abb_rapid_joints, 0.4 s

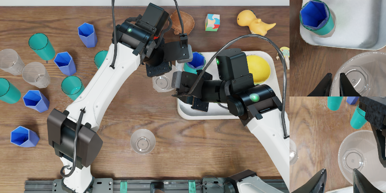R joints 20 74 65 -44 -36 -53, 274 -48 256, 27 71 -65, 96 -17 21, 31. L joints -31 113 111 -67 22 50, 363 -27 231, 12 -48 -87, -99 -12 -7, 10. Camera 35 51 906, 32 -1 -95, -1 -100 1
T_ROB_R: MoveAbsJ [20.0,73.8,64.7,-43.8,-36.1,-53.4], vmax, fine, tool0;
T_ROB_R: g_MoveTo 31.2;
T_ROB_L: MoveAbsJ [-30.7,112.5,111.1,-67.0,21.6,50.5], vmax, fine, tool0;
T_ROB_L: g_MoveTo 10.4;

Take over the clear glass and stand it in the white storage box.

T_ROB_R: MoveAbsJ [21.0,72.2,66.6,-45.0,-35.8,-54.0], vmax, fine, tool0;
T_ROB_R: g_MoveTo 29.9;
T_ROB_L: MoveAbsJ [-31.5,109.7,111.7,-67.7,20.3,49.5], vmax, fine, tool0;
T_ROB_L: g_MoveTo 0.0;
